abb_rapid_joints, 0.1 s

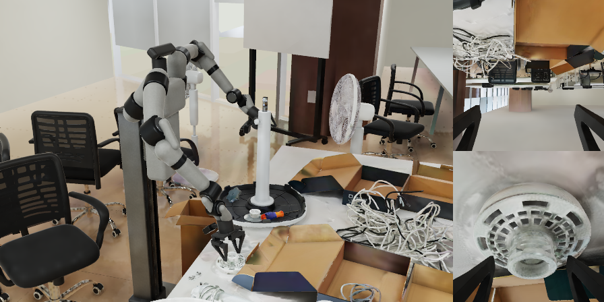R joints -48 52 -84 -79 -62 -12 -31, 398 -305 47, 24 -10 -96, 39 92 0, 67. L joints -82 93 -112 -102 -96 14 5, 352 416 309, 82 -7 -57, 8 100 0, 89. Camera 860 -1661 965, -31 89 -34, 94 33 0
T_ROB_R: MoveAbsJ [-47.9,51.6,-83.7,-78.8,-62.4,-12.5,-31.5], vmax, fine, tool0;
T_ROB_R: g_MoveTo 67.5;
T_ROB_L: MoveAbsJ [-81.5,92.9,-112.4,-101.8,-96.3,13.9,4.5], vmax, fine, tool0;
T_ROB_L: g_MoveTo 88.6;

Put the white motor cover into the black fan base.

T_ROB_R: MoveAbsJ [-46.3,50.0,-83.0,-76.5,-63.5,-11.8,-30.5], vmax, fine, tool0;
T_ROB_R: g_MoveTo 27.2;
T_ROB_L: g_MoveTo 89.9;
